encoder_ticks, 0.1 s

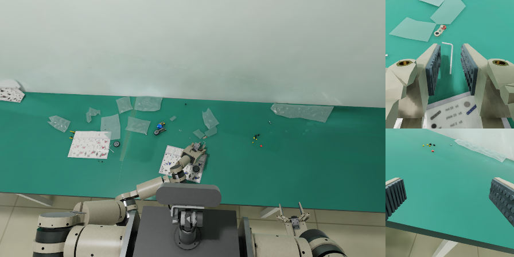R joints 52 -108 92 118 -63 13 -150, 226 -454 118, 94 -1 -35, 9 -95 29, 76. L joints -125 -121 152 -56 34 53 -50, 539 -39 37, 68 -36 -64, -47 -88 1, 21. Camera -28 -13 1274, 48 2 -88, 5 -100 0
2638,817,3094,3387,1336,2192,345,76,629,673,3774,1414,2435,2656,1477,21

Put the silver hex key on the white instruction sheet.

2638,817,3094,3387,1336,2192,345,76,578,649,3759,1548,2447,2577,1418,21
